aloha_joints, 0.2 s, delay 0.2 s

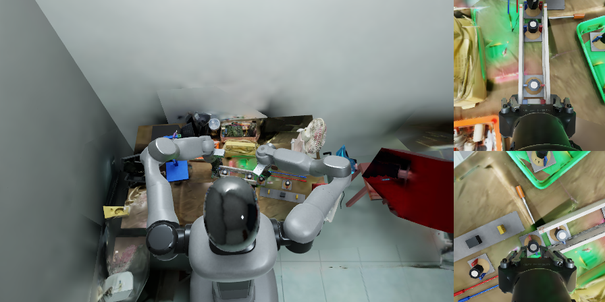R joints 1 50 -72 89 -19 -2 -64, 438 -201 38, 2 -1 -100, 63 78 0, 28. L joints 161 77 -71 -63 -55 9 39, 502 31 26, -7 -25 -96, -96 27 0, 65. Camera -193 9 1502, 49 -1 -87, -6 -100 -2
[2.819, 1.346, -1.235, -1.102, -0.966, 0.159, 0.680, 0.64, 0.022, 0.868, -1.261, 1.545, -0.334, -0.035, -1.123, 0.27]

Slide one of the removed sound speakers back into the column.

[2.819, 1.346, -1.235, -1.102, -0.966, 0.159, 0.680, 0.23, 0.026, 0.886, -1.260, 1.531, -0.330, -0.017, -1.121, 0.00]
